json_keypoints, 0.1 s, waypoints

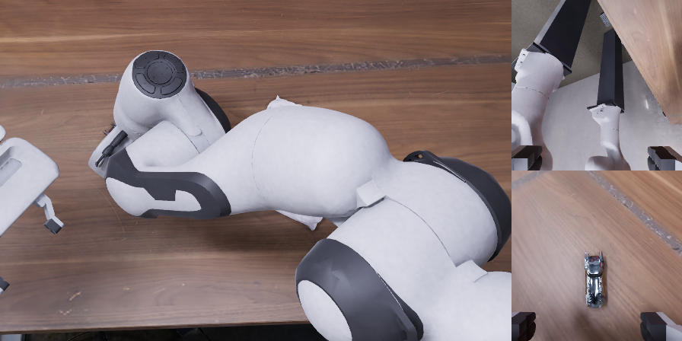R 599 219 83, 21 27 -94, 78 -63 -1, 78. L 328 304 300, -54 -64 -55, 80 -60 -9, 78. Camera 81 42 1048, 42 -2 -91, -5 -100 0
{"right": {"points": [574.2, 186.8, 195.4, 560.8, 250.1, 83.2, 637.0, 188.9, 82.0]}, "left": {"points": [392.7, 381.1, 365.4, 367.0, 275.0, 295.5, 288.9, 333.5, 304.2]}}

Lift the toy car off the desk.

{"right": {"points": [581.7, 198.9, 171.6, 566.9, 259.9, 58.2, 643.8, 199.3, 57.8]}, "left": {"points": [395.8, 383.1, 362.7, 369.9, 275.8, 294.8, 291.4, 333.7, 304.0]}}
